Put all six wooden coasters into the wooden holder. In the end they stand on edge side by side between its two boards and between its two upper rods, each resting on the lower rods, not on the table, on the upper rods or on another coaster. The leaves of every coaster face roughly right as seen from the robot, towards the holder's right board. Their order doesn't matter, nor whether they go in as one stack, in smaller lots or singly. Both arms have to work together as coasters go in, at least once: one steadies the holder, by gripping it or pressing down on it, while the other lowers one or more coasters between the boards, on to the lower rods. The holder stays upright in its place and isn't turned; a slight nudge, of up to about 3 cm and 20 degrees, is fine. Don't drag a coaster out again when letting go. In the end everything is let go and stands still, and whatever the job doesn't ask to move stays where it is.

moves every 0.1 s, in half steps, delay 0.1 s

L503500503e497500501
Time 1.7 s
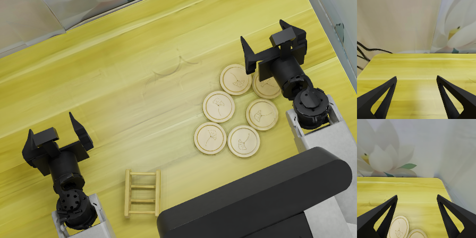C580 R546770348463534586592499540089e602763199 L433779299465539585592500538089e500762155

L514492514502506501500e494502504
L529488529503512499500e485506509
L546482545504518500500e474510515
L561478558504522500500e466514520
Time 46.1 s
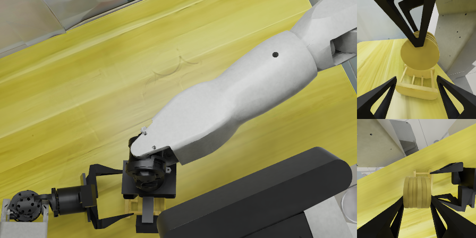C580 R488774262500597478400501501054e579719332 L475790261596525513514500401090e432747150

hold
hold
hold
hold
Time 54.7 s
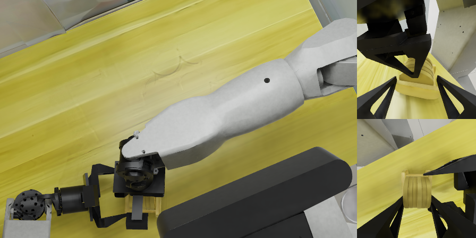C580 R481791263500597478400500502055e581737319 L476793262596524514514502401090e433748151

R498522499 L500512496
R498520499 L500510496
R498522499 L500512496
R498522499 L500512496
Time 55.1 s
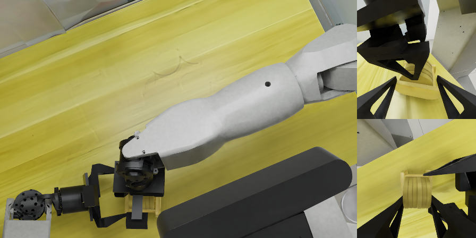C580 R481792263499597478400500502056e581738318 L476793262596524514514502401090e433748151

R500500500 L502510496
L500510496
L500510496
L500508496
R500504500500500500516 L500508496
R500504500500500500515 L500510496
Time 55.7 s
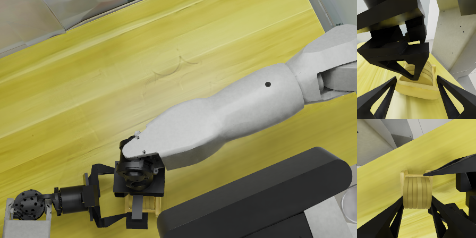C580 R481792263499598478400499502058e581738318 L476793262596524514514502401090e433748151

R500502500499500497510 L500510496
L500510496
L500508496
L500510496
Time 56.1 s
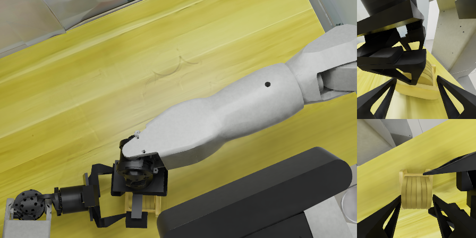C580 R481793263499598478400500503070e581738318 L476793262596524514514502401090e433748151

R501484498 L500498496498494499500
R501468498 L499486493498490499500
R501444498 L496474488499476493500
R497424503 L495464485503468488500
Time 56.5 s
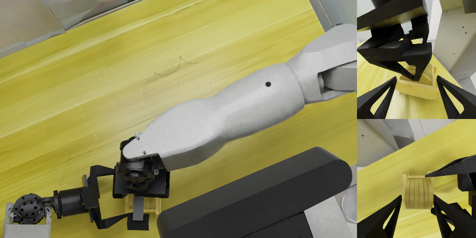C580 R483789262501597477400502502070e581737319 L475792262595524522522501402090e435747147

R493422506 L499470482504468486500
R496432505 L506482481501476487500e529478447
R497462501e487468525 L509488489501488492500e514486471
R498484499e490476518 L504488495
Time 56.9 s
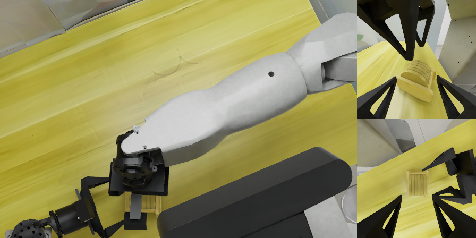C580 R482777263500597477400501503070e579733322 L474790259591518538539499408090e440743138

R496496505 L500486504
L500488506
L500488504
L500488504
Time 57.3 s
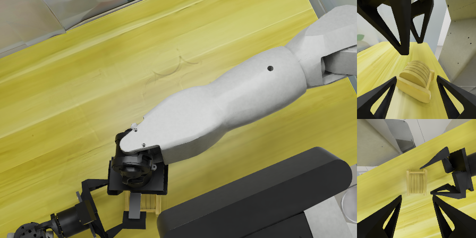C580 R482775263500597478400500502070e578731324 L475789259591517538539499408090e440743137

L501492503
L499496502
hold
hold
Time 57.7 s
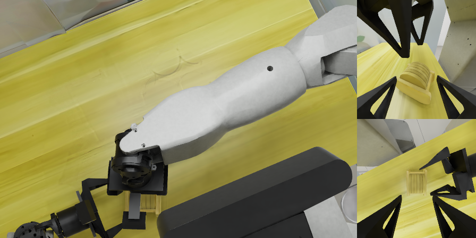C580 R481775263500597478400500502070e578731324 L475788259591516539539500408090e440743137

hold
hold
hold
hold
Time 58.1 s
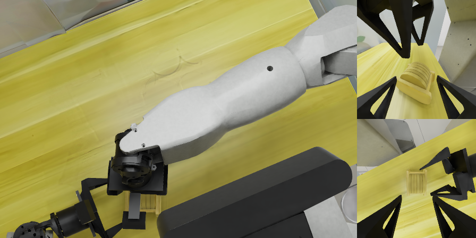C580 R481775263500597478400500502070e578731324 L475788259591516539539500408090e440743137

hold
hold
hold
hold
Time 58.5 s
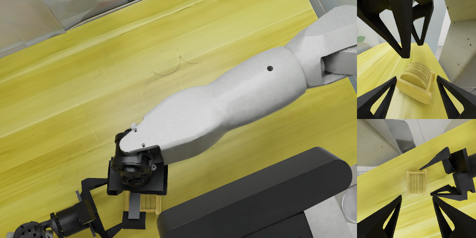C580 R481775263500597478400500502070e578731324 L475788259591516539539500408090e440743137

hold
hold
hold
hold
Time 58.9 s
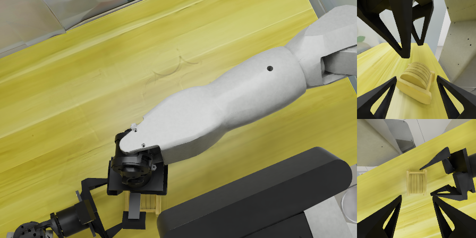C580 R481775263500597478400500502070e578731324 L475788259591516539539500408090e440743137

done
